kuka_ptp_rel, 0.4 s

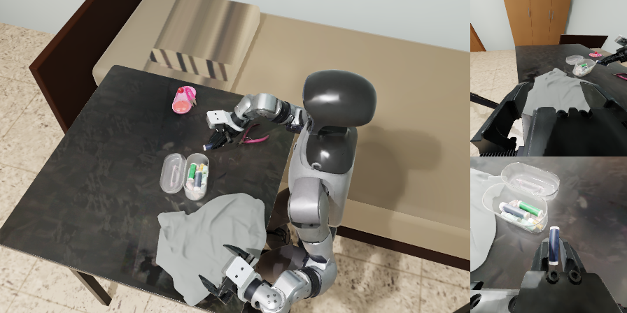R joints -30 -22 8 -32 2 91 35, 303 -95 59, 54 41 -73, 60 -80 0, 16. L joints 14 17 73 -37 -20 48 -83, 164 275 141, 89 -38 -26, -37 -92 9, 81. Camera 17 590 1054, 17 -55 -82, -95 -30 0

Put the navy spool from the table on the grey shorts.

R: PTP_REL {A1 2.37, A2 -1.00, A3 -0.56, A4 -7.59, A5 5.75, A6 1.53, A7 -1.38}
R: GRIP(0.0)
